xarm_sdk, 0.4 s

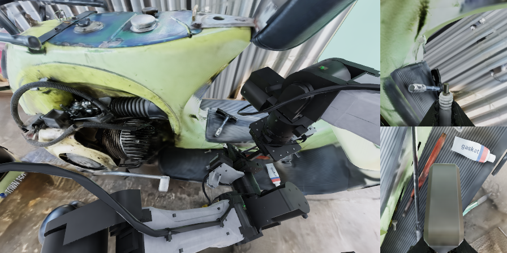R 285 -187 175, 16 -17 -97, -92 -39 -9, 11. L 296 -92 160, 97 22 -4, 16 -56 81, 11. Camera 70 16 553, 61 1 -79, 1 -100 0
right.set_servo_cartesian([285.2, -187.3, 175.1, -174.9, -12.5, -67.9])
right.set_gripper_position(99)
left.set_servo_cartesian([295.8, -92.1, 159.9, 92.9, -35.8, 101.2])
left.set_gripper_position(102)

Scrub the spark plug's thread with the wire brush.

right.set_gripper_position(0)
left.set_servo_cartesian([296.4, -97.2, 149.9, 93.5, -36.2, 100.4])
left.set_gripper_position(0)
